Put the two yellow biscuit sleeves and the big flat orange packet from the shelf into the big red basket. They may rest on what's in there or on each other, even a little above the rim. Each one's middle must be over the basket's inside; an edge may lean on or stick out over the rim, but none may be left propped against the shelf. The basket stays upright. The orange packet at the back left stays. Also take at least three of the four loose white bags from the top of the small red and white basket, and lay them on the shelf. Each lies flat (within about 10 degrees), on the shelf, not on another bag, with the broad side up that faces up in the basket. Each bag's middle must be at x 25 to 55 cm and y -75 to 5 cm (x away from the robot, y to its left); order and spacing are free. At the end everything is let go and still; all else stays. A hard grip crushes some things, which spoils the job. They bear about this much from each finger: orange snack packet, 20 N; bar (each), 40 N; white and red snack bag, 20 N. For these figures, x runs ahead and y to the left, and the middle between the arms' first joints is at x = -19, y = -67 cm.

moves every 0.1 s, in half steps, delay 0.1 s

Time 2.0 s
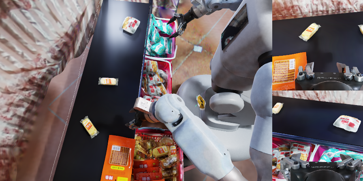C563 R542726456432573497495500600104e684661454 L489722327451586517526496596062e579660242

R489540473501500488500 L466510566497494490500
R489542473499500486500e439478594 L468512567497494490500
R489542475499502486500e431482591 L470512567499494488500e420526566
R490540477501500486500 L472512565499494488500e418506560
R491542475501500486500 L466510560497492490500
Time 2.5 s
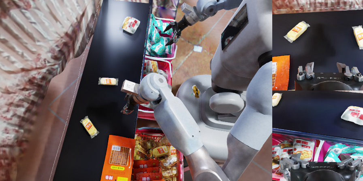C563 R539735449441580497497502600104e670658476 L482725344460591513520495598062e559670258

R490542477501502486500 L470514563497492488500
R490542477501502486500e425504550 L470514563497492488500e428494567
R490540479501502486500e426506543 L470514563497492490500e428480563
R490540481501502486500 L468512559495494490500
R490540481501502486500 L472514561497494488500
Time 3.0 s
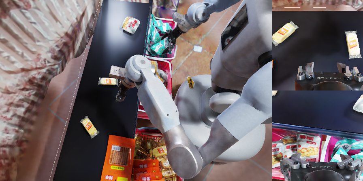C563 R535745442450587497498503600104e652661486 L475728359468594508513496599062e541670275

R492542483501504486500 L470514561497492488500e440472568
R492542485501504486500 L470514559497490488500e440462568
R492544483501502486500e431514513 L467512557495492488500
R492540485503502488500e437512510 L471512553495492490500
R495534492503504488500 L476512545497494492500e464466558
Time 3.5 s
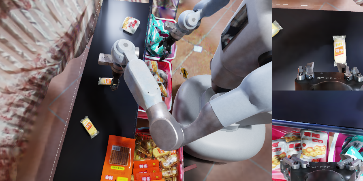C563 R532754436460592496500504600104e636668489 L469732375478597504506498600062e528666293

R499528492501504490500 L481510534497494492500e466460542
R504518500501502494500e473492511 L483502514498496496500
R506516501501502494500e472484517 L490502517498498498500
R505516506501502494500 L492506517498498496500e480468522
R504518504501502494500 L494504523e476458522
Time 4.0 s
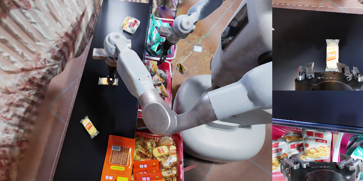C563 R530759433465593497501504600104e627669490 L466734383483599502502498600062e523660303

R508516503501502494500 L485500510498496498500
R508514503501504494500e470480517 L491502509
R509512505501504494500e464472524 L495504511e485468512
R507510513504502496500 L497502510e481458512
R509512509 L490498505496500500500
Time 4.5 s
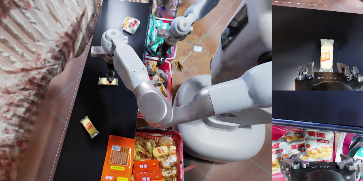C563 R529761431467594496501505600104e621668491 L465735386485599502501498600062e519653307

R511512507502502496500 L493500509
R509510507e472478517 L497502508
R509508509e474474517 Le490476503
R510504515504502496500 Le492476501
R513506511504504496500 L493496495
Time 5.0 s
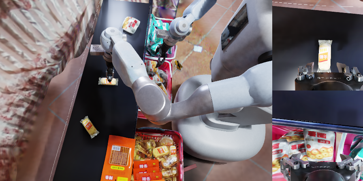C563 R528762430468595496501505600104e617666493 L464735388486599501501499600062e517649309

R511506511 L498500496
R511506507
R509504507
R507502507
R505502506
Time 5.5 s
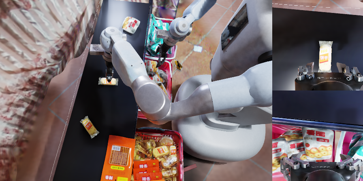C563 R529762431469595497502504600104e617666493 L464735388485599500501500600062e516647309

hold
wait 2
R487522493 L492516505
R473544487 L485534512
R473554489e462520486 L489548509
R478554498e461508494 L494550505
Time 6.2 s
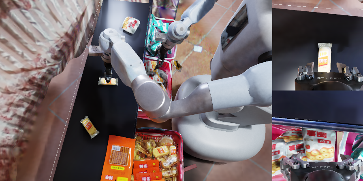C563 R527768430469595497503504600104e614669490 L461739389485599501500499600062e516648311

R478552502 L496548498e502506518
R480550500 L498544500e502504518
R488532501500498500494 L498526500498502498494
R494514503500498500494e478488506 L498512502500502498494
R494502501500500500488e481486508 L500504504500500500488
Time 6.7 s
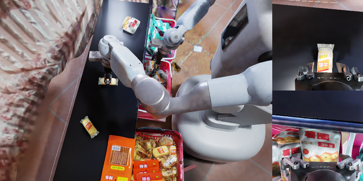C563 R523779429469595497502504600101e609672488 L460748389486599500501500600059e517650315

R496500504500500500488 L502502502500500500488
R498500502500500500489 L504502502500502500488
R498502502502500500493 L504502504500502500488
R498502502502500500495 L504502502500502500488
L502500502500500500488
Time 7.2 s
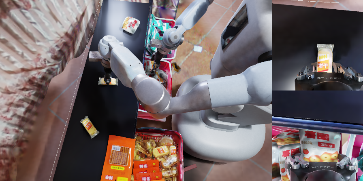C563 R523779429469595497502503600090e607670489 L460748389486599501500500600040e517650315

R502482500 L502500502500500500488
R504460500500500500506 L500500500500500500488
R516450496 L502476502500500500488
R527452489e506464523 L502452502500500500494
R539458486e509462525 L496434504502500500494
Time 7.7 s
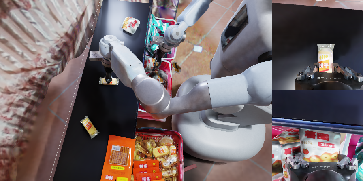C563 R526773430470595498503503600089e608667491 L461746389486599500501500600031e517650315

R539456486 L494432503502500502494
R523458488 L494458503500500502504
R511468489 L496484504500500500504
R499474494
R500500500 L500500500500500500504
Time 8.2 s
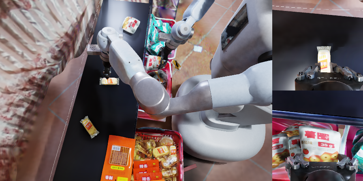C563 R533765428470595498502503600089e610661495 L461737389486599500501500600023e516646313

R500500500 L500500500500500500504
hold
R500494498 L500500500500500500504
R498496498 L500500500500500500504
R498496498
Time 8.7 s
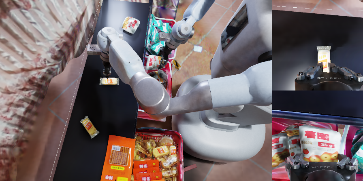C563 R533765429470595498502503600089e610661496 L461737389486599500501500600014e516646313

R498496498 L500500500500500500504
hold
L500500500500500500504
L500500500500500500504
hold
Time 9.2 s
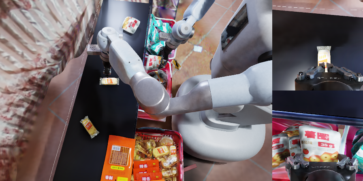C563 R533764428469595497502503600089e611661496 L461737389486599500501500600006e516646313

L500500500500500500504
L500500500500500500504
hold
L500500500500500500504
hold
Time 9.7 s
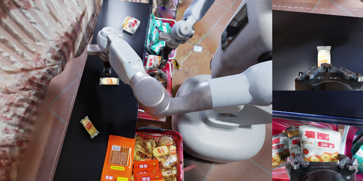C563 R533764428469595497502503600089e611661496 L461737389486599500501500600000e516646312

L508498499501502510540
L516496496502504518540
L524498498502506516540
L518500502501504508534
L512498501501504506522e497486488
L510498497499504510511e497482486
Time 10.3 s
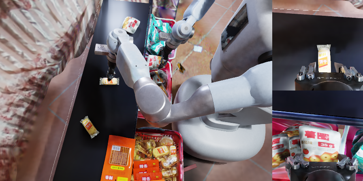C563 R533764428469595497502503600089e611661496 L463736389476597502503499600054e516646307

L510496495499504512500
L512496501501504510500
L512496499501502510500
L512498497501502508500
L510502499e498488496
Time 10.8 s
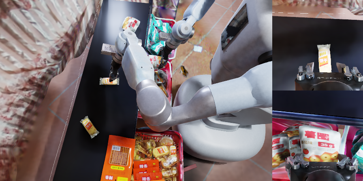C563 R533764428469595497502503600089e611661496 L465735388467594502506499600061e516644303

Le496486500
L498498498
hold
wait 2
L495514507500488500500
L489530511500476500500
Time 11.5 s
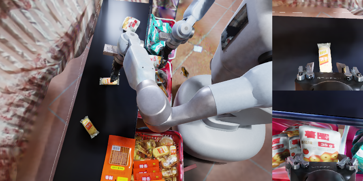C563 R533764428469595497502503600089e611661496 L466736388466594502505499600061e516643303

L487544509500482500500
L484548500498492500500
L481546494
L485544495
L489530495500500498494
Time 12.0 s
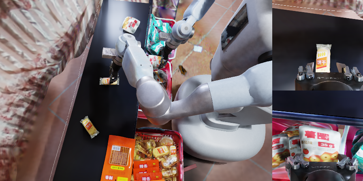C563 R533764428469595497502503600089e611661496 L462745390465594499495499600061e516648310

L495516494500500498494
L498506496500500500488
L500504500500500500488
L500504498500500500488
L500502498500500500488
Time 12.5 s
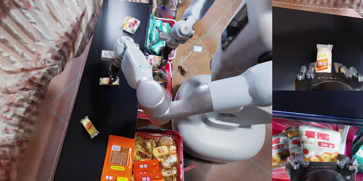C563 R533764428469595497502503600089e611661496 L461748390466594499495499600047e517649311

L500502498498500500488
L500502498498500500488
L500500500500500500488
L500500498500500500488
L500478498500500500488
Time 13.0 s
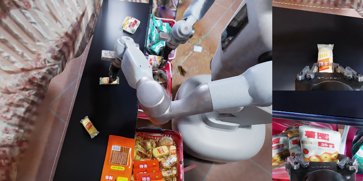C563 R533764428469595497502503600089e611661496 L461748390466594499495500600031e517649311

L502454500500500500494
L498434504502500500494
L499430506502500502494
L498458504500500502504
L501484506
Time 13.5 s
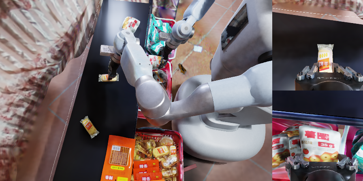C563 R533764428469595497502503600089e611661496 L462738389466594498494500600031e516645308

L502498502
hold
L502498502
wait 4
L510500479
L520502458500502500500
R500474500 L524504437
R500446500 L528504437500504500500
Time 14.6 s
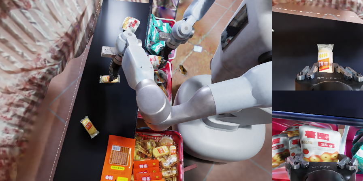C563 R533763428470595498502503600089e610660496 L464736384466594498495500600031e516644302

R494428497500500500500e489468515 L532506439
R491426493e487468513 L532506437
R491454495 L520504462e506482463
R487456493 L520504462e506480463
R485444495500502500500 L523500449500504500500
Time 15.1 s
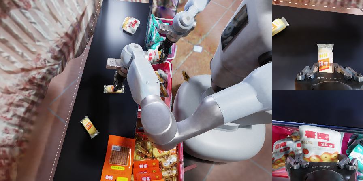C563 R532749428470595498503503600089e609655498 L471737371466594499496499600031e519641287

R463444492 L528504433
R457464488 L530502435
R450482485500502500500e451504491 L530502439500504500500
R449492489e447502489 L530504437
R447498491 L532506437
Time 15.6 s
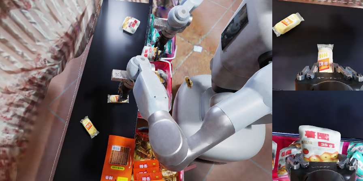C563 R523740426470595498505503600089e602655497 L477737355466594500498499600031e525638273

R449502491500502500500 L532506437500504500500
R451504489 L534506436
R449502489500502500500e448496487 L534506436
R449502489e444488487 L534506436500504498500
R447502491502502502500 L532504437
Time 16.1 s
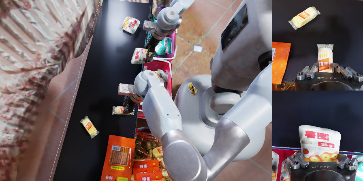C563 R511740423470595498506504600089e590657494 L484738340466594501500499600031e535635259

R449504489 L532504435e555498446
R451504489500504500500 L532504437500504500500e559500448
R451502491e450484483 L534506436
R449502489e446478485 L532506437
R447500491502502500500 L534506436
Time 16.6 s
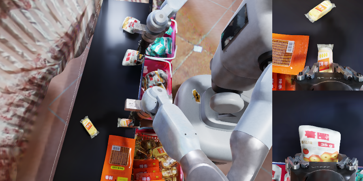C563 R498740420470595499508504600089e579656489 L491739324465594502502499600031e548633246

R449504491 L534506436498502498500
R451504491 L534506436498504498500
R449504491500502500500e456482478 L532504437
R448502487e452476479 L534506432
R447500493502504500500 L534506434500502500500e573482469
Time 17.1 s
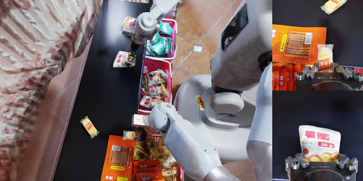C563 R486740417470595500510503599089e568654484 L498739308466594502504500600031e563627237

R449502491 L536506434e573480471
R449504491 L536504434500502498500
R449504491500502500500e461482474 L532504435
R449502489e459478474 L532506433
R449500491500504500500 L534512434498502498500
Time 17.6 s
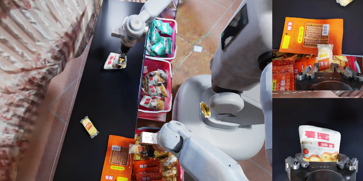C563 R473741414470595500512503599089e559651477 L505740292465594503506499600031e579622231

R451502491 L534518436
R451504491 L530532439500502498500
R449502491502502500500e462480466 L528542439
R447504491e460476464 L523554446
R447504493502504502500 L520562456498500498500
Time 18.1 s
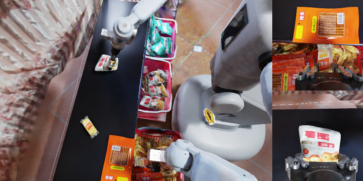C563 R461741410470595501513504599089e550649469 L511746279466594504508499600031e588617229

R455514496 L517568466
R461520496 L515568470
R478516500e480482478 L512544479
R488516501e482478484 L507538485
R486516501 L501540490
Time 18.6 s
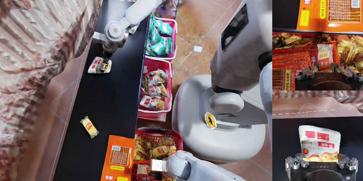C563 R452744409470595501515503599089e544646461 L514760273466594504508499600031e583620230

R488518497 L503542490
R492514499 L505530487
R498516500 L501522492
R500516498e491484493 L499522494
R502516500e489480493 L500520496
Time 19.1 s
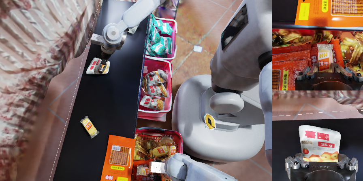C563 R450747408470595501516503599089e542645458 L514767272466594504508499600031e578624231

R498508502 L502516496
R498506500 L502514496
R500508496 L502514496
R500510498 L502514496
R502512500e493488493 L502516496e502514500
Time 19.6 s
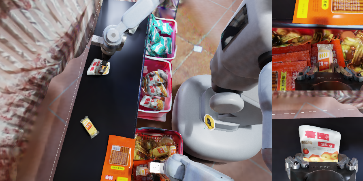C563 R450749408470595502515503599089e541643457 L513770272466594504509499600031e576626232

R502508500e491484493 L502512498e504512500
R500504500500500500515 L506508495498502500523
R500504500500500500515 L506504497498502500523
R502504500500500500511 L506504497500500498517
R502504500 L504502500500500498505
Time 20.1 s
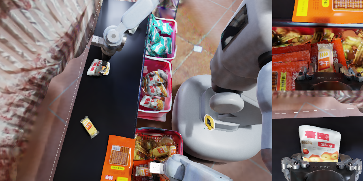C563 R450750409469595501516503599101e540642457 L513771272466594503509500600051e576627232

hold
hold
hold
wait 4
R510468499 L508474499
R520436498 L514446499
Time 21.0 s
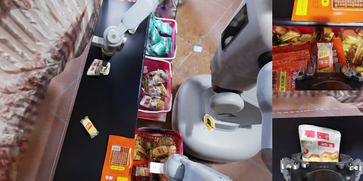C563 R451750409470595502516503599103e540641457 L514771272467594503509500600053e577626232

R517424492500500500494 L499426508502506504509
R515434486500498500494 L480420522505510508509
R530460479498500500488 L467426527505512510506
R544478476498502500488 L461432528505514508500
R540492476500500500488 L470452521503510506500
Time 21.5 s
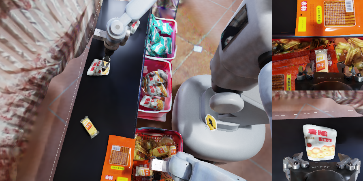C563 R457736407470595503517503599093e542635463 L512755275464593507516498599061e585619229

R541496472500498500488 L462454520503510508500
R552498473500500500491 L458452526505512508500
R563502466500500498495 L448454527505514510500
R565504463 L452466527505514508500
R565504465 L452478527503514508500
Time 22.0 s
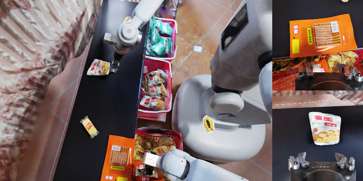C563 R468736400470595503517502598079e544636466 L502744281460591515527496596061e587617229

R565506467 L446484527503514510500
R565508465500500500500e508522503 L449490529505516510500
R563508466e506524499 L446492525505516510500
R563508464500500498500 L446492525505514508500
R561508466 L444492528503514508500
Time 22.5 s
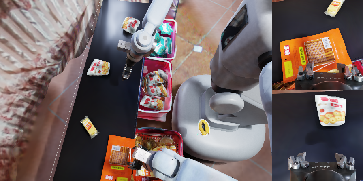C563 R484738392470595504518502598079e545639466 L490742289457587524541495591061e582621230

R561508464 L446492527503514510500
R563510466500500500500 L446494527505514510500
R563508466 L446494525505514508500
R565510463e488500481 L444492526503514508500
R563510464500500498500e484496476 L444492526503514510500e479532510
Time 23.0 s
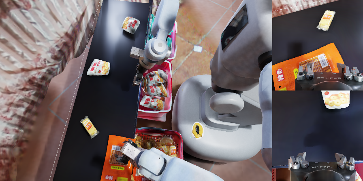C563 R498740384470595505520501598079e545643464 L478741296456583533553495585061e575626232

R559508466 L446494525505514510500e481534510
R559512468 L452498525505514508500
R561518468502500498500 L450498525503514508500
R559528470e484506463 L446494525505514508500
R555534468e482506464 L444492526505514510500
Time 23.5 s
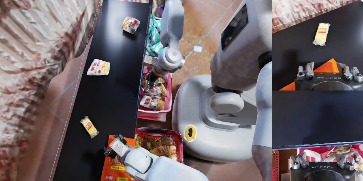C563 R513744376471595506521501598079e542645458 L466740304455579543565496576061e568633235

R548540477 L444492524503512510500
R544544478 L446492525503514508500
R527530489 L465492513503508506500
R521528490 L467494509503506506500
R517530488500502502500e493508475 L469496515503508506500
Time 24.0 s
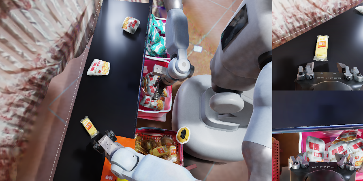C563 R523753371471595506520500598079e540649451 L455739310456575550573497569061e560637239

R527534487e493510473 L466494517503510506500
R514518497 L478496506500506504500
R510514497 L482496502500502504500e495514507
R510516495 L485498508502504502500e495516509
R512518495 L485498512502504502500
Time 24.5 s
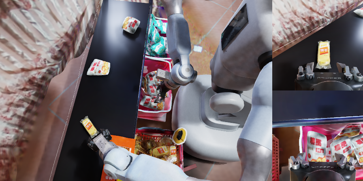C563 R527758368470595506521500598079e540652447 L450738313456572553577499564061e557640242

R508514495 L484498506500504502500
R506510495 L488498505
R506508497 L486496503500502504500
R506508497 L490496505
R506508497 L490498505502504502500
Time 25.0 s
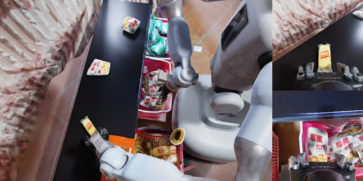C563 R529761367470595506521500598079e540654445 L447738315457572555578499562061e555642244

R506510495 L490498505
R504506498 L492496499
L496496500
hold
hold
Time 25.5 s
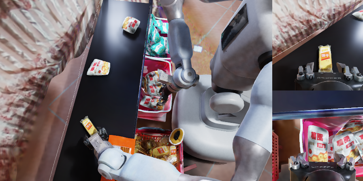C563 R530763367470595506521500598079e541656444 L446738316457571556579499561061e553643245

R488522497 L493510515
R477546494 L489522531500498502500
R476556500 L486532538
R480554504 L487536531
R482550506e524542500 L482534522
R485548508e528546503 L484532518
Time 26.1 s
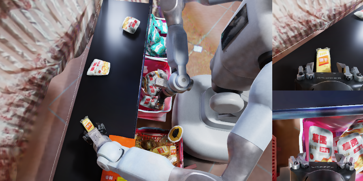C563 R525773366470595505520501598079e542660442 L442744323456570556579500562061e549647249

R493534509502502498494 L489522509498500500494
R495516507502502498494 L496512502498500500494
R496502500500500500488 L498504498500500500488
R500500498500500500488 L500502500500500500488
R502500498500500500488e506508503 L500500500500500500488
